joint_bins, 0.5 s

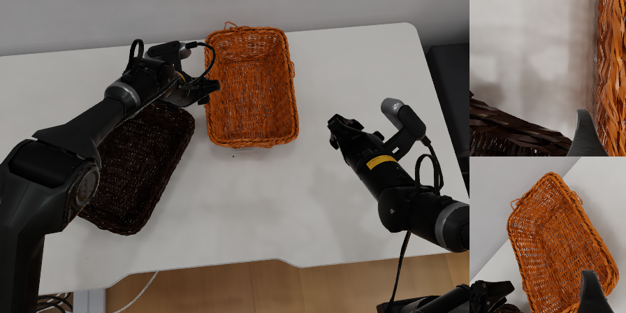R joints 20 78 -19 24 -25 35, 322 -227 260, 83 12 -55, -35 -66 -67, 31. L joints -27 138 -105 -8 35 -24, 483 25 127, 30 -27 -92, -4 -96 27, 39. Camera 10 -6 949, 37 -4 -93, -11 -99 0

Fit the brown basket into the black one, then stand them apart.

128 128 128 128 128 128 79 128 128 127 128 129 128 98
